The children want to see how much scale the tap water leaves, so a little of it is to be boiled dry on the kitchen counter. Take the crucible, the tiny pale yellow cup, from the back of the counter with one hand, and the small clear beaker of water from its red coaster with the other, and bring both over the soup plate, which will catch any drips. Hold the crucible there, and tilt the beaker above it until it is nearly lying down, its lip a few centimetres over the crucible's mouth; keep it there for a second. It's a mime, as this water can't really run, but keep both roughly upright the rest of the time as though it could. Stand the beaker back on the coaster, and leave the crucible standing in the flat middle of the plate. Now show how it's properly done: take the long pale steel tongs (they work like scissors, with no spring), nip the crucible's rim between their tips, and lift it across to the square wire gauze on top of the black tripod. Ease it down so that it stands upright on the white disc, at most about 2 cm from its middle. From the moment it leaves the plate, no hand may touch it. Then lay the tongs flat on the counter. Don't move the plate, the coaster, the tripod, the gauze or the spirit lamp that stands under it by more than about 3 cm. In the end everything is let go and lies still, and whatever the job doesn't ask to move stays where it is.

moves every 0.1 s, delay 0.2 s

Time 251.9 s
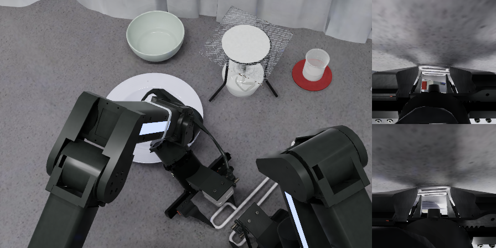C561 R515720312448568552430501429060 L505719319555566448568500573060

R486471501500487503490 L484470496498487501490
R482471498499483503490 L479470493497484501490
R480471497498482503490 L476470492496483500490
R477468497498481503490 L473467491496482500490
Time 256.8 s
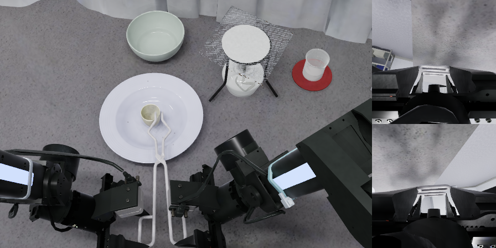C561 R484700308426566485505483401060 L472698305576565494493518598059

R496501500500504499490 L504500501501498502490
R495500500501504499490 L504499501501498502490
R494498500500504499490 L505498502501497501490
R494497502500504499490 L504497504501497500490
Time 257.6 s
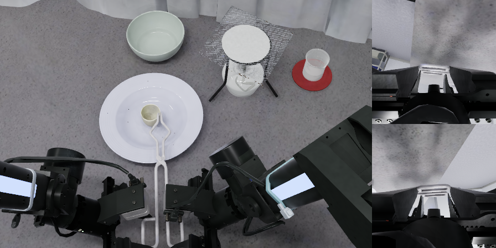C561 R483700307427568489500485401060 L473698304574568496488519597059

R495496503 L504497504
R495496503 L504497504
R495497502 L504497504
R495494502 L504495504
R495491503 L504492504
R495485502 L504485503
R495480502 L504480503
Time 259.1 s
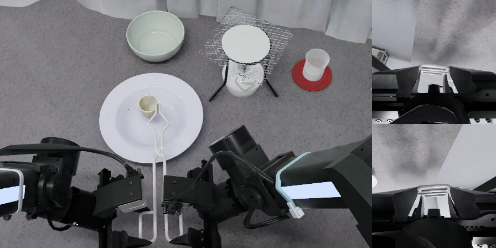C561 R483691307427568489500485401060 L473689304573568497487519597059

R495495502499502502490 L503497503
R495495502499502502490 L503497503
R498484506499502502490 L507485507
R501473509 L510474510
R505468513 L513469515
R507469514498502502490 L515470515
R508470513497501502490 L516470515
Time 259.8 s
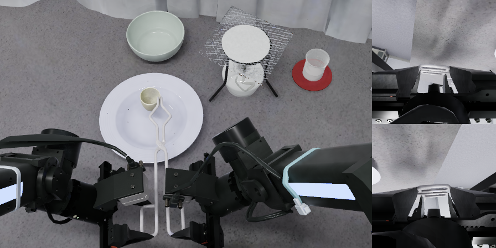C561 R485685310428568491499486401060 L475682307573568497487517598059

R509469514497501502490 L516470515
R509469514498501502490 L516470516
R509469514498502501490 L516470515
R509469514 L516471515
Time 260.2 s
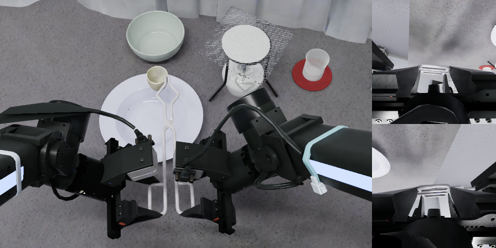C561 R489676315427568491499486401060 L479673312573568497487518598059

R509470513498501502490 L516471515500501498490
R509470513498501502490 L516471515
R510470513498501502490 L517471514
R510473514498503502490 L517474516500503499490
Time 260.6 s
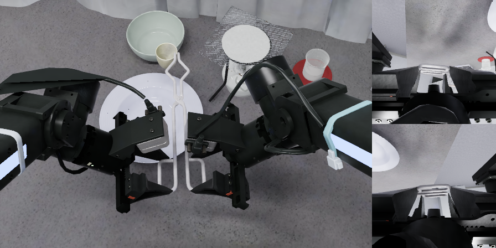C561 R495664321428569492497486401060 L485662318574567497488518598059

R511476515498505502490 L518477517500505499490
R513483515498510502490 L520485518500510499490
R514489514498513502490 L521491518501514499490
R507494509499510502490 L515497511501510499490
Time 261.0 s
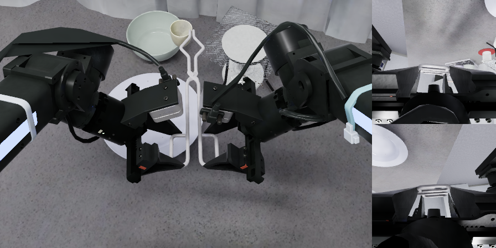C561 R500657327427568495492485401060 L490654324574567493493518598059

R506498505499509502490 L514501507501510499490
R508500505499511503490 L516502507501511499490
R510500506499511502490 L517503507501511498490
R505499504499508502490 L513502504501508498490
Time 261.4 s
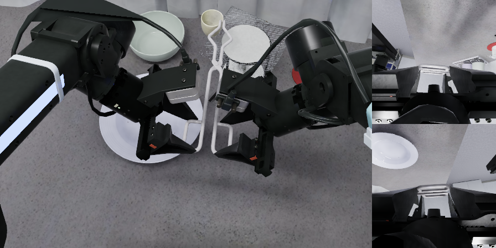C561 R505656330427568505479485403060 L495653329572567482506519598059

R503500503499506502490 L510503503501506498490
R502501502499505502490 L509504502501505499490
R502502502499504502490 L509505501501504499490
R502502502499504502490 L509505501501504498490
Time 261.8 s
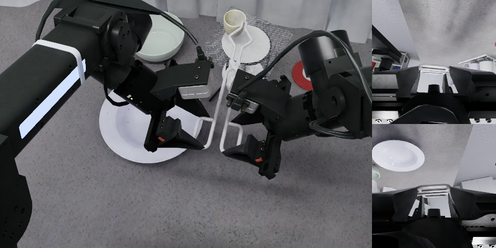C561 R508658331428568512470485406060 L498655331570567476516519597059

R502502503500504502490 L509506502501504498490
R502502503500504502490 L509505502501505498490
R500500503500503502490 L507502501501503499490
R498497502 L506500500
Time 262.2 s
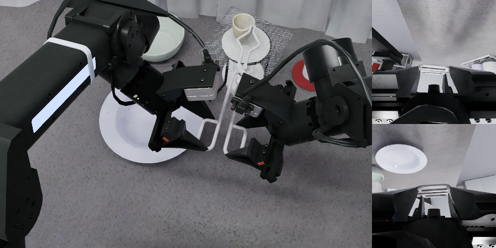C561 R510660331428568515466485407060 L500658332569567473520519596059

R498496502 L505499500
R498496502 L505499500
R498496501 L505500499
R498496501 L505500499
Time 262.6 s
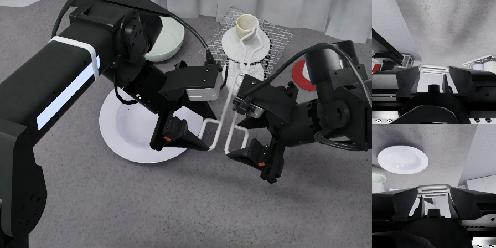C561 R510660331428568516465485407060 L500658332569567473520519596059

R498496501 L505500499
R498496501 L505500499
R497501500 L505505498
R497506498 L504510497
R497507499 L504510497
R497505501 L504508499
R497502502 L504506500
R496501502 L504505500
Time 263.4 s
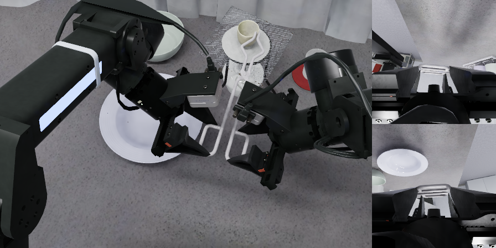C561 R510663330429568516465485408060 L500661331569567472521519596059

R497500502 L503503501501502499490
R498498502499499502490 L502502501
R500498501499498502490 L500502501500503499490
R501498500500497503490 L499501501501505498490
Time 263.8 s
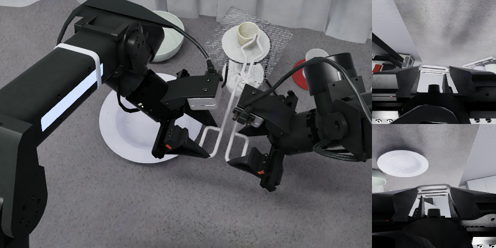C561 R510665330429568516465485408060 L500663331569567472521519596059

R502498499500495503490 L497501500501506499490
R502497499500495502490 L496501500501506499490
R503496498500495502490 L496500500501506499490
R503495498500495502490 L496498500501506499490
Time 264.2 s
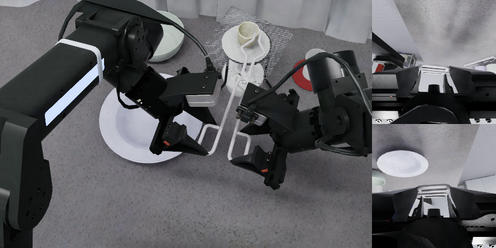C561 R512665331428568514467485407060 L499662332569566469524519595059

R502489497499495502490 L497493499501505499490
R501484497499496502490 L497488499501505499490
R500476497499497502490 L498480498502505500490
R500470496499498502490 L499474497502504500490
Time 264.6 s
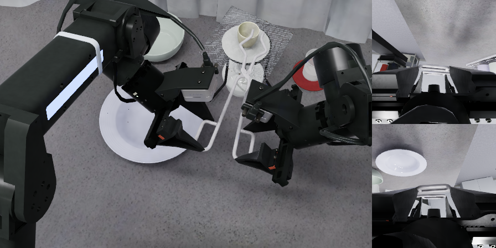C561 R513662331427568511471485405060 L498659333568565467527519594059

R499479496499498502490 L499483497502504500490
R499491496499498502490 L500495497501504500490
R499497497499498502490 L500502497501503500490
R498498498 L500503497502503500490
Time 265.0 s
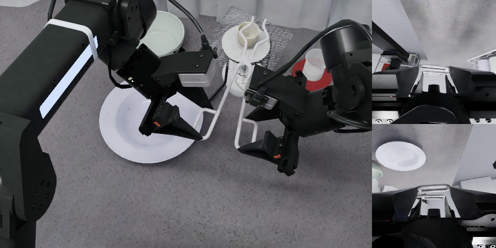C561 R513655331427567511472485405060 L498652333568565466528519594059

R498498498 L500503498502503500490
R498497499 L500502498502503500490
R498497499 L500502499502503500490
R498497499 L500502499502503500490
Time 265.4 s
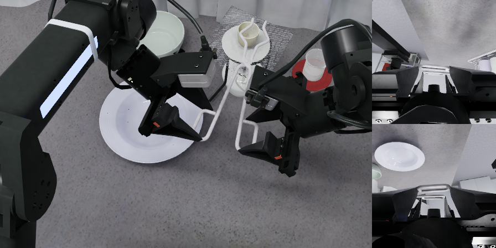C561 R513655330427567510473485405060 L497652333568565466528520594059

R497498499 L501502499502503500490
R497498499 L501502499
R497497499
R497497499
